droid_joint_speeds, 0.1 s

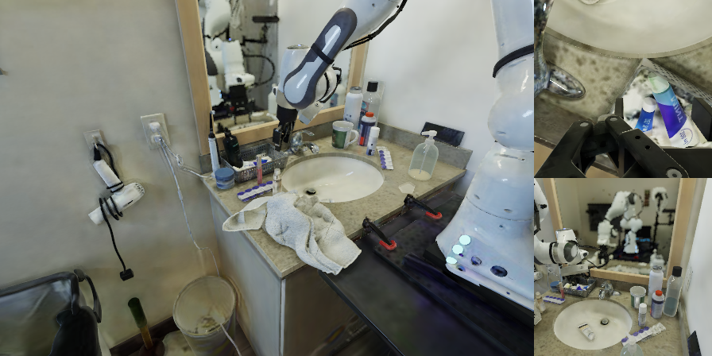R joints 0 27 7 -120 -12 159 -13, 630 79 107, 21 -1 -98, -46 88 -11, 64. Camera -99 616 512, 72 -46 -52, -55 -84 -1

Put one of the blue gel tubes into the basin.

[-0.04, 0.14, 0.06, 0.21, 0.07, -0.03, -0.02, 0.27]
